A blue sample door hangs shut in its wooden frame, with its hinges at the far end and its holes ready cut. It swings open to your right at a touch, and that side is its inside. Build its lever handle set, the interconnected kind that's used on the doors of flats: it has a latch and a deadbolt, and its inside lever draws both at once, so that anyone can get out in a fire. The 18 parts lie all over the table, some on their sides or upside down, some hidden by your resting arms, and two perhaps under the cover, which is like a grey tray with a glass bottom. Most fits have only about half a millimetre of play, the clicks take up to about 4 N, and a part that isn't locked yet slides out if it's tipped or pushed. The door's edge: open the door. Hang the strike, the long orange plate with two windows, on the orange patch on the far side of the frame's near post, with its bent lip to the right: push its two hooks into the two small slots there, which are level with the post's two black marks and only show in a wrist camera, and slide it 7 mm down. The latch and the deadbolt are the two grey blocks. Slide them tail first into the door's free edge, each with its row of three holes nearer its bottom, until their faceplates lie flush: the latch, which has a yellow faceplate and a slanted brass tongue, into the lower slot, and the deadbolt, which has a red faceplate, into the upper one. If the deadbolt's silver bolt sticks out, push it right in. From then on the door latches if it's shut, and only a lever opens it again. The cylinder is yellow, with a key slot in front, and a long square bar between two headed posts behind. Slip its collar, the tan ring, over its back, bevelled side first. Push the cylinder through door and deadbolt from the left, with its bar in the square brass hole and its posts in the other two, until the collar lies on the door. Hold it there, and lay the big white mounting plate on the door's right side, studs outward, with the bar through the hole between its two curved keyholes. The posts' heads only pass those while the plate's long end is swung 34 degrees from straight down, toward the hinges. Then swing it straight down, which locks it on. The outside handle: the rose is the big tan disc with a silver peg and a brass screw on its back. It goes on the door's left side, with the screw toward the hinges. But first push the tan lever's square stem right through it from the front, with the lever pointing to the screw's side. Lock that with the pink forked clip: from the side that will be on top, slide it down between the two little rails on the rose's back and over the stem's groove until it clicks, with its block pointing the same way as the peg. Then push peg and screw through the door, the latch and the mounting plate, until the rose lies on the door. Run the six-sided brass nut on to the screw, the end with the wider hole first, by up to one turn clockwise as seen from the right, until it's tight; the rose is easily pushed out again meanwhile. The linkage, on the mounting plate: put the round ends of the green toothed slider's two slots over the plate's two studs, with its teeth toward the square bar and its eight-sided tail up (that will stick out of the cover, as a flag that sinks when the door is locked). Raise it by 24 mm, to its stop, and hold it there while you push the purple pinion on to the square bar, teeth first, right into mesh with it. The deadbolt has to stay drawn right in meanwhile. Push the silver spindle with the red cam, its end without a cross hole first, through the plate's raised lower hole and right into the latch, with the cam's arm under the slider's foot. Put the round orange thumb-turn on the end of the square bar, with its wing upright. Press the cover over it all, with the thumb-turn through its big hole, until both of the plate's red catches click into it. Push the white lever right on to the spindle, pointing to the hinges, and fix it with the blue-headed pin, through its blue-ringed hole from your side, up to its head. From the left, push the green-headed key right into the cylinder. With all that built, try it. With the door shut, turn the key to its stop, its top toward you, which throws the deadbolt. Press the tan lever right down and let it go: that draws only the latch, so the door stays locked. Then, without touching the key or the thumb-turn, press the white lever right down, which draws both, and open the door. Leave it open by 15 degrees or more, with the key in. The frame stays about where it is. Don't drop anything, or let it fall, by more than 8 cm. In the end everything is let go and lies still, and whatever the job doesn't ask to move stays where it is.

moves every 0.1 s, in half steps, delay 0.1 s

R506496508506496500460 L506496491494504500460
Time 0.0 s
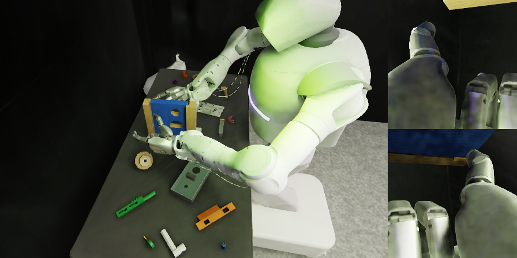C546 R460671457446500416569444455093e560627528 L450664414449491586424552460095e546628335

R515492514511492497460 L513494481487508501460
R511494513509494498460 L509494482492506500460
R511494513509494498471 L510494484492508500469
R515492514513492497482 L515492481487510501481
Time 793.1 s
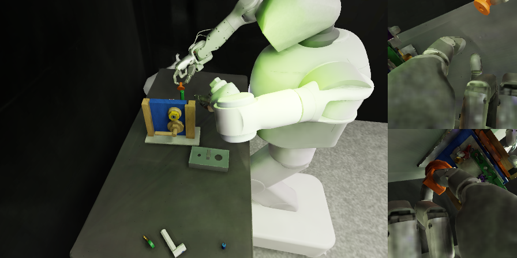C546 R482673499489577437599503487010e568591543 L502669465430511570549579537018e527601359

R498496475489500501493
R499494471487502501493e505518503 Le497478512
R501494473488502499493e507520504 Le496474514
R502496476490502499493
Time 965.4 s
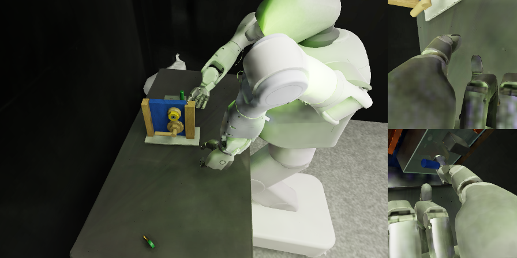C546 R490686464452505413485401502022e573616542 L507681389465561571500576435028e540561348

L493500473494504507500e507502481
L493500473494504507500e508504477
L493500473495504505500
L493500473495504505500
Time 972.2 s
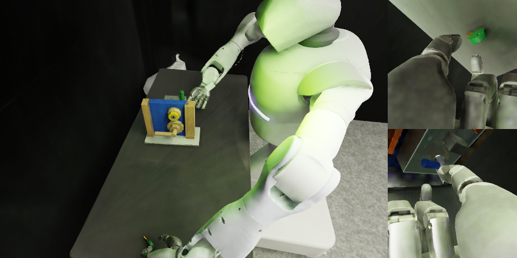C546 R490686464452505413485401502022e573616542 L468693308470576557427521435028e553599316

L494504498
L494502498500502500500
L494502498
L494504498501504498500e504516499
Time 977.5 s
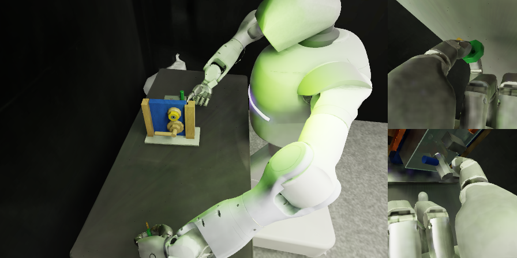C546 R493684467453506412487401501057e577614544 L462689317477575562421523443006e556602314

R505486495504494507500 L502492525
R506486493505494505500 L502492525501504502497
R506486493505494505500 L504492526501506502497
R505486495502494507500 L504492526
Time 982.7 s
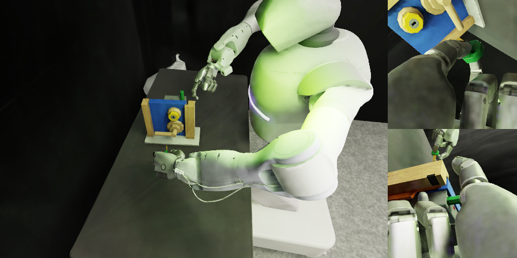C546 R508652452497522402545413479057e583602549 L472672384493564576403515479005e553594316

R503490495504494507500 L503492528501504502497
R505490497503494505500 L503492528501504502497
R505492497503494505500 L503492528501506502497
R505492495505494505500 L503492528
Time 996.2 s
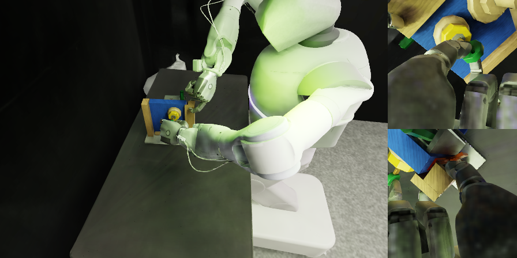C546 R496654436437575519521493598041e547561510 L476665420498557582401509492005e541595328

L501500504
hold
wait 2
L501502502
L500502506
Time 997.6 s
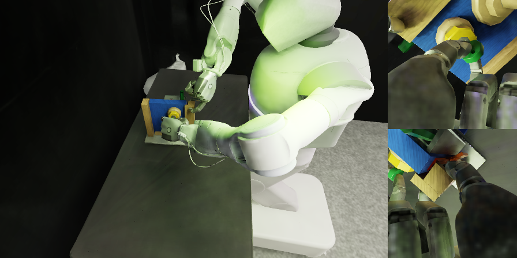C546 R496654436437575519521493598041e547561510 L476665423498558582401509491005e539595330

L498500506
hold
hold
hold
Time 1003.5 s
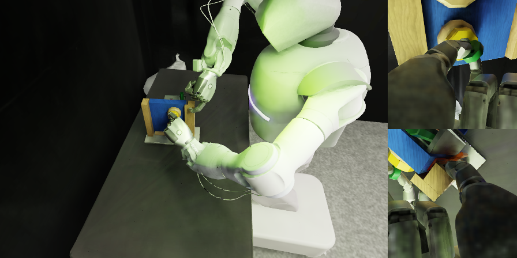C546 R496654436437575519521493597041e547561510 L476665424464540584429429503005e545620330

L502504501496506515498
L502504501496504515498
L504502501496504515498
L504504501496504514497
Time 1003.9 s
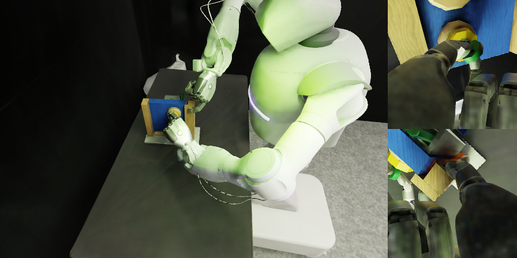C546 R496654436437575519521493597041e547561510 L476665423461538584440421507005e548626331

L502504501496504515497
L502504501496504515497
L504504501496502515497
L503504503494502515497
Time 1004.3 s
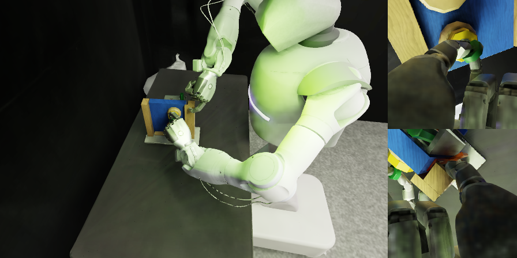C546 R496654436437575519521493597041e547561510 L476665423459535584449414510006e551632332

L501504502494502515497
L502504501496504515497
L502504501496502514497
L503504503495502511497
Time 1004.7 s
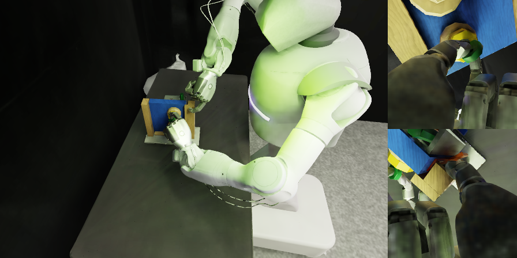C546 R496654436437575519521493597041e547561510 L476665423456532584460409513006e554637334

L501504502495502511497
L502504501496502514497
L502504501496502514497
L501504502495502511497
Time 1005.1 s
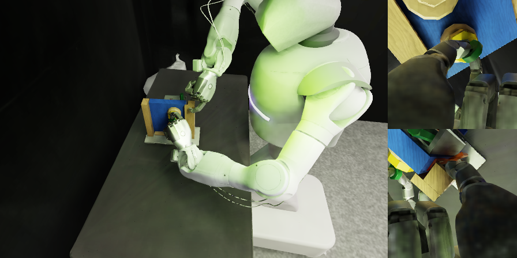C546 R496654436437575519521493597041e547561510 L476665423453530583469406516006e557641336

L501504502496502509497
L502504501496502509497
L501504502496502509497
L503504503496502507497
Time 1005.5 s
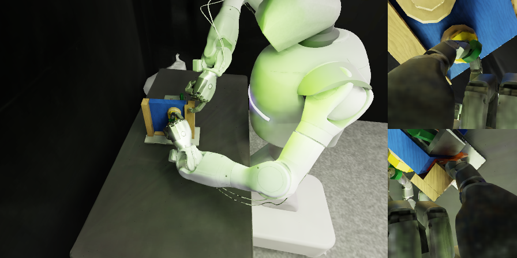C546 R496654436437575519521493597041e547561510 L476666423452528583476405518006e559645339

L503504503498500508497
L502504501497500510497
L501504502496502509497
L501504502496502507497
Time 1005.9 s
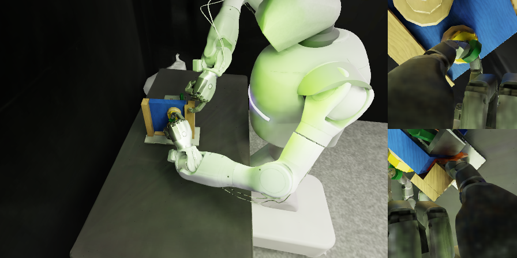C546 R496654436437575519521493597041e547561510 L476666423450526582482404519006e562649341

L502504501496502507497
L502504501498502506497
L502504501
L501504502
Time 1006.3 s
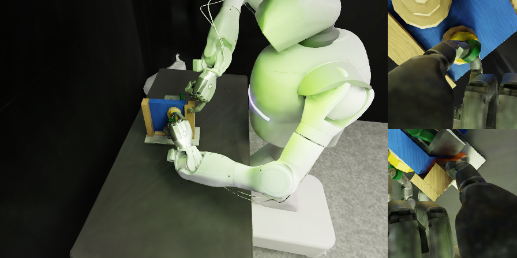C546 R496654436437575519521493597041e547561510 L476666423449526582485404522006e562649342

L501504502
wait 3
L502502501500500500525
L502502501500500500525
L500500500500500500517
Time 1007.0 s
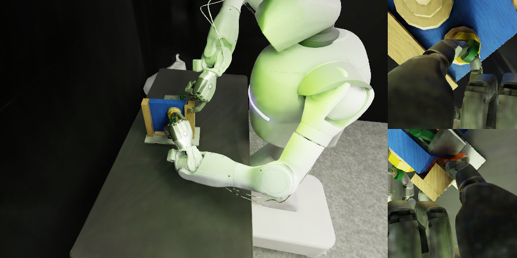C546 R496654436437575519521493597041e547561510 L477666424449527582485404523010e563650342

L496496499
L496494499
L497494497
L497496497
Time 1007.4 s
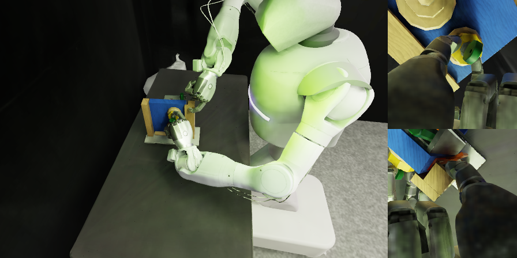C546 R496654436437575519521493597041e547561510 L477667424450528582485404524026e563650342

L499496496505498497500
L499494496506498493500
L499496496506498491500
L500496494506498491500e490484483
L500496494506498491500e487480480
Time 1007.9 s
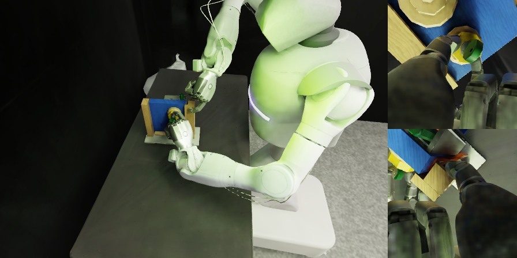C546 R496654436437575519521493597041e547561510 L478667424451528582481404521026e563649341

L496494491506498493500
L500494494506498491500
L499494496506498491500
L499496496506498491500
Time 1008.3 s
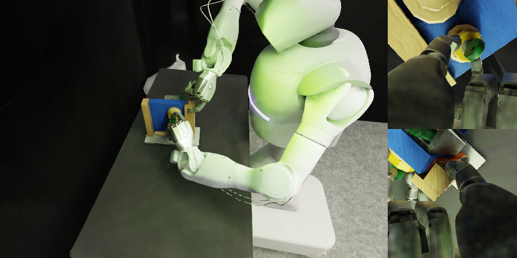C546 R496654436437575519521493597041e547561510 L478667423452528583475405518026e562647339

L500496494506498491500
L500498494506498493500e496492491
L499498496506498493500e496492491
L499498496505498495500
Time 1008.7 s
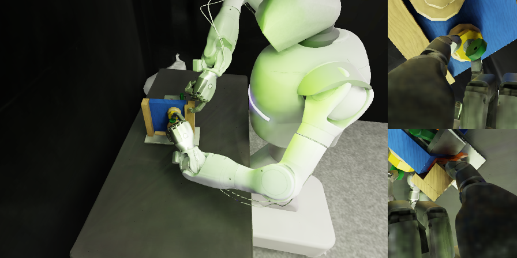C546 R496654436437575519521493597041e547561510 L479667423453529584470406515026e562647338

L499500496
L499502496
L499502498
L501504498
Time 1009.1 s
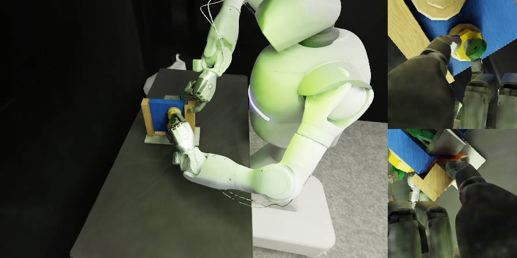C546 R496654436437575519521493597041e547561510 L479667422453528584468406514026e562646337

L501504498
hold
hold
hold
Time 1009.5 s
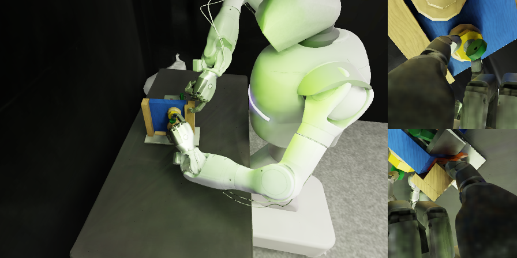C546 R496654436437575519521493597041e547561510 L479667422453527584468406513026e562647338

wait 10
L501504498
L501506498
L501506498
L501506498
L501506498
L501506498
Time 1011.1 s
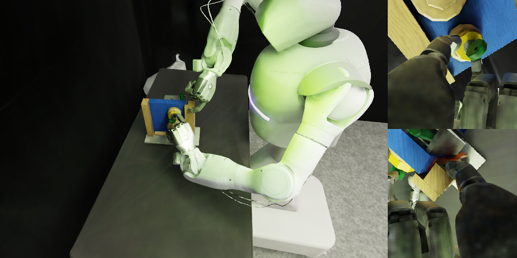C546 R496654436437575519521493597041e547561510 L479668422453527584469406512026e562647338

L501506498
L501506498
L502506499
L502504499
L501504498
L501506498
L501506498
L501504498
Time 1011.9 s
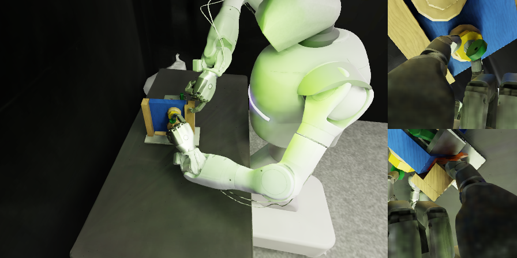C546 R496654436437575519521493597041e547561510 L479668422453527584468406512027e562647338

L501504498
L501506498
L501506498
L497494497
L495484497
L496486484
L495492472
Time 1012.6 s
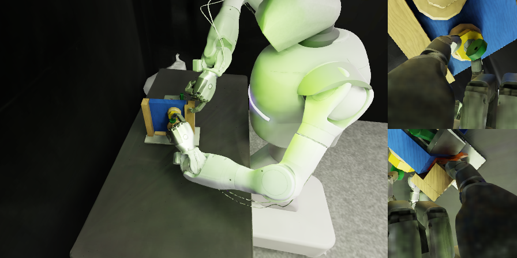C546 R496654436437575519521493597041e547561510 L479667421454528584468406514027e562646337

L496494468
L497494472
L492498477494498492472
L485502479487498486472
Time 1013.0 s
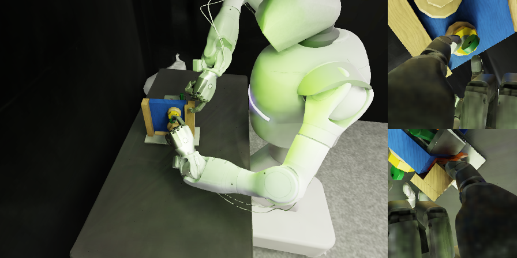C546 R496654436437575519521493597041e547561510 L479667416454530584467407515016e563644334

L479506484484500483495
L477508492480500480500
L478506496480498480500
L478506496480498480500e477466486
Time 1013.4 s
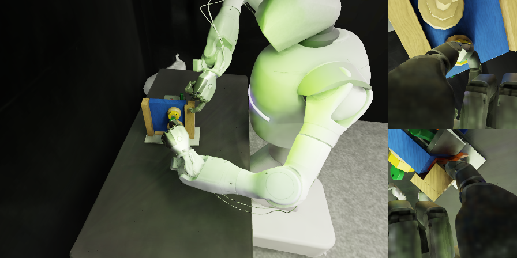C546 R496654436437575519521493597041e547561510 L476669414459545579456414526000e562641330

L478508496480500480500e472464488
L475504493480500480500
L478506498482498481500
L477504500482498483500
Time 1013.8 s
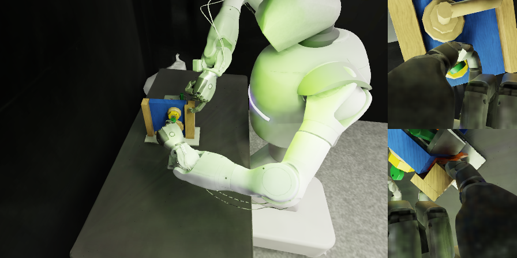C546 R496654436437575519521493597041e547561510 L472672414469565569443429541000e557634328

L480506505484500483500
L481504508486500484500e471474507
L483504510486500484500e469472508
L481502509483498485500
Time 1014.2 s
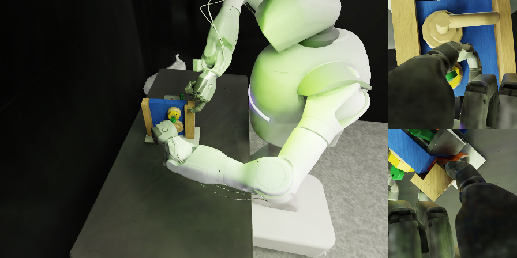C546 R496654436437575519521493597041e547561510 L468674415479577560435443550000e552630330

L482504512485498486500
L482504512486500484500
L482504512486500484500
L482504514485500486500
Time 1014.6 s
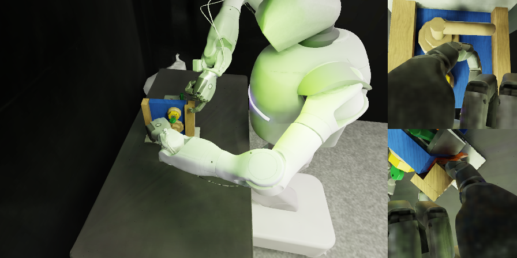C546 R496654436437575519521493597041e547561510 L465676417489586549429458557000e546627334

L484504512485500486500
L486502513487500486500e471476525
L489500510492500490500e476478519
L491498510497498495500
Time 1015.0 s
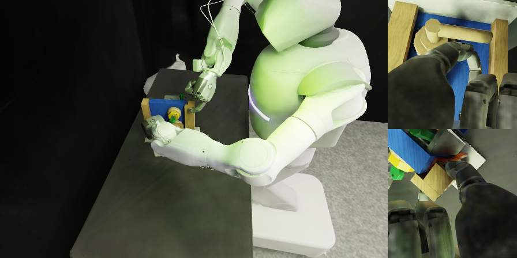C546 R496654436437575519521493597041e547561510 L462678419498592539426473561000e541624339

L493502511499498498500
L493502513499498498500
L495502511
L495502511499500498500
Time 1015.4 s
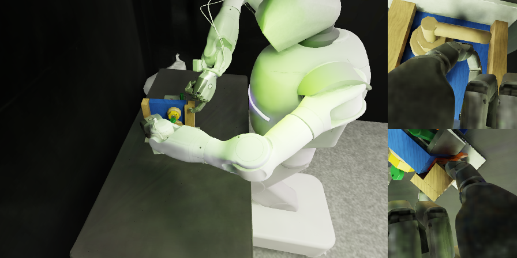C546 R496654436437575519521493597041e547561510 L462679421501593537425476561000e539623342

L494500507
L496498509
L496500507
L496500507e493488504
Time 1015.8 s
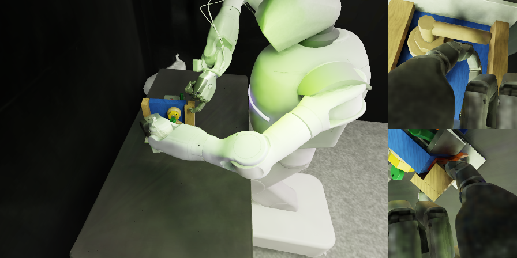C546 R496654436437575519521493597041e547561510 L461680422502593536425478562000e538623344

L496500507e493486504
L494496509
L496498509
L496500509
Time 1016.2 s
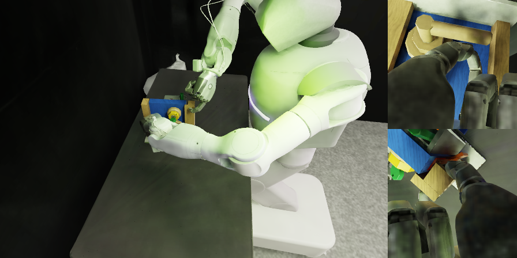C546 R496654436437575519521493597041e547561510 L461681423502593535425478562000e537622345

L496500507
L496500507
L496500507
L497500510
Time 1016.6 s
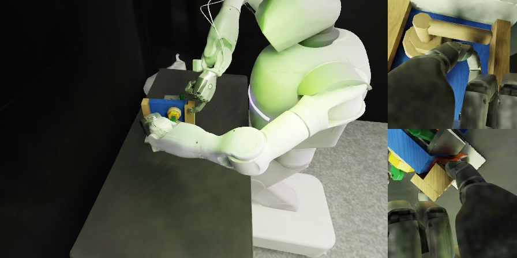C546 R496654436437575519521493597041e547561510 L461681425502593536425478562000e536622347

L496498507
L497498503
L498498501
L498496501e496490499
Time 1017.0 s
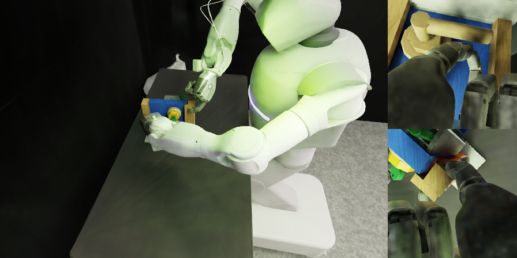C546 R496654436437575519521493597041e547561510 L460682426502593536425478562000e536622347

L498496501e496490499
L496494501
L496496501
L496496501
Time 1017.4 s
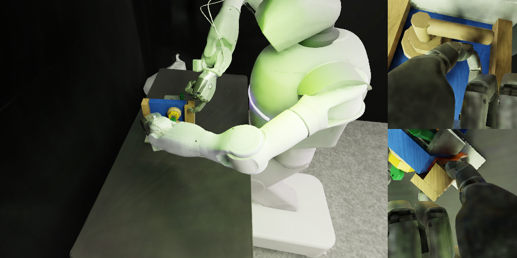C546 R496654436437575519521493597041e547561510 L461682426502593536425478562000e536621347

hold
hold
hold
hold
hold
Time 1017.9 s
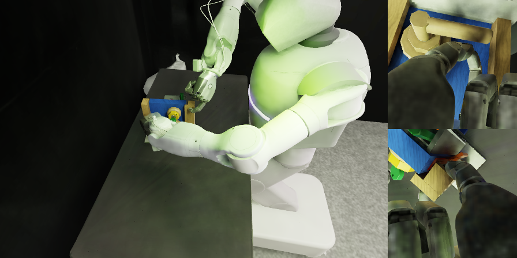C546 R496654436437575519521493597041e547561510 L460682426502593536425477562000e535621348

hold
L495508505501500502500
L488518507
L492526506
L495528505
L497526503
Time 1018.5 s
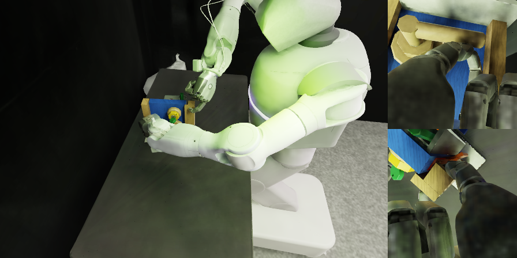C546 R496654436437575519521493597041e547561510 L458685427500593537425476561000e535623351

L501522504
L501522502
L502520501
L504518501
